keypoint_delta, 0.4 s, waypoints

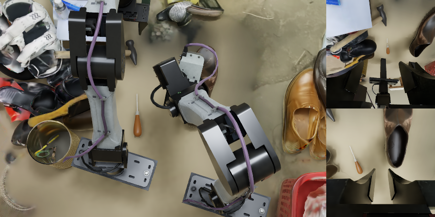R 47 1085 305, 7 89 44, 98 3 -22, 30. L -107 990 481, 0 100 -1, 99 0 -10, 87. Camera 1239, 0 97 25, 100 0 0

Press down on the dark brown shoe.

R496496505489496504498500502 L500500500
